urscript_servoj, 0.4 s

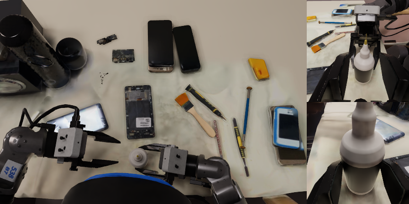R joints 2 -19 22 -10 3 -6 60, 146 20 48, 8 96 -25, 100 -9 1, 43. L joints 5 54 9 -35 -35 17 -70, 151 72 141, -2 -95 -32, -100 2 0, 35. Camera 105 -10 703, 27 2 -96, 7 -100 0
servoj([0.0386, -0.3385, 0.3759, -0.1807, 0.0502, -0.1098, 1.0438]) # right
rq_move(119) # right
servoj([0.0895, 0.9490, 0.1592, -0.6095, -0.6136, 0.3034, -1.2259]) # left
rq_move(145) # left

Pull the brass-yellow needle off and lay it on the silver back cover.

servoj([0.0382, -0.3403, 0.3774, -0.1829, 0.0449, -0.0908, 1.0401]) # right
rq_move(254) # right
servoj([0.0610, 0.9480, 0.1213, -0.5974, -0.6016, 0.2956, -1.2333]) # left
rq_move(148) # left
